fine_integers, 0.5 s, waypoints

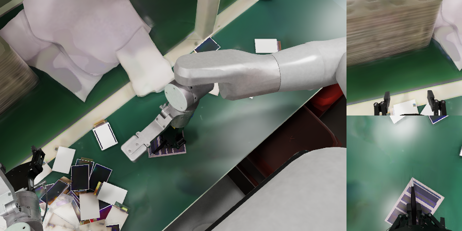R 307 -64 13, -1 28 -96, 100 4 0, 9. L 463 226 120, 80 -13 -59, -17 -99 -1, 70. Camera 138 54 844, 24 -20 -95, -65 -76 0
30673,-6399,1341,-20267,-21043,-2902,918,46277,22585,12024,27273,-2429,13960,7000

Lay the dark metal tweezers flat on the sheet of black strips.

30603,-6417,1302,-20351,-21005,-2847,2608,46277,22585,12024,27273,-2429,13960,7000
